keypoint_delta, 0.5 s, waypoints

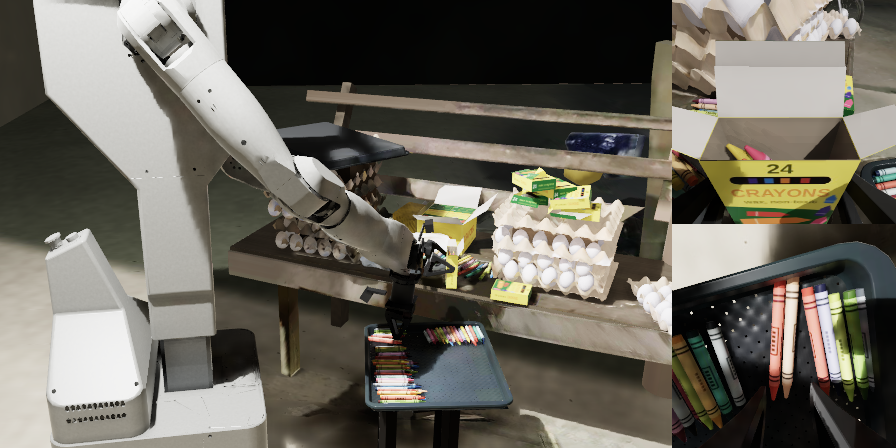R 156 910 1683, -10 99 -5, 28 7 96, 31. L 312 799 1869, 96 26 -11, -12 0 -99, 71. Base. Camera 856, 0 34 94, 100 0 0

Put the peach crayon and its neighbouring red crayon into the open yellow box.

R499511489495499496504500502 L500500500501500505499500495 B500500500
